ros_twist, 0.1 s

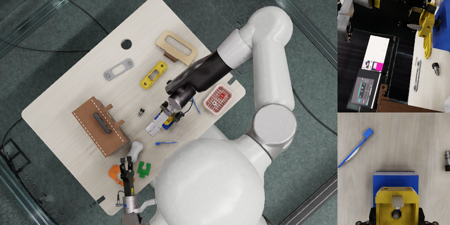R 238 -73 81, -2 26 -96, 100 8 0, 54. L 214 177 107, 81 -59 1, -13 -20 -97, 60. Camera 182 -22 1421, 5 -4 -100, -67 -74 0

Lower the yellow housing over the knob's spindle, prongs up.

right_twist: {linear: {x: 0.005, y: 0.000, z: -0.028}, angular: {x: 0.00, y: 0.00, z: 0.00}}
right_gripper: {position: 0.013}
left_twist: {linear: {x: 0.000, y: 0.000, z: 0.000}, angular: {x: 0.00, y: 0.00, z: 0.00}}
left_gripper: {position: 0.061}
